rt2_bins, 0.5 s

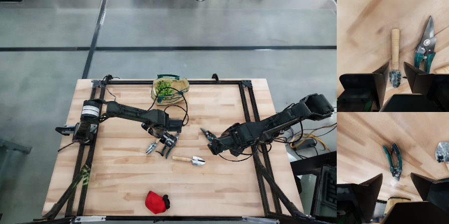R -13 -233 75, 28 19 -94, -58 81 -1, 63. L 5 70 34, -1 3 -100, -60 -80 -2, 32. Camera -260 11 925, 42 1 -91, 0 -100 -1

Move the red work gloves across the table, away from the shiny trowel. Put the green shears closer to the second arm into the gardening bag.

0 118 118 142 127 129 159 54 81 124 158 119 129 95 0
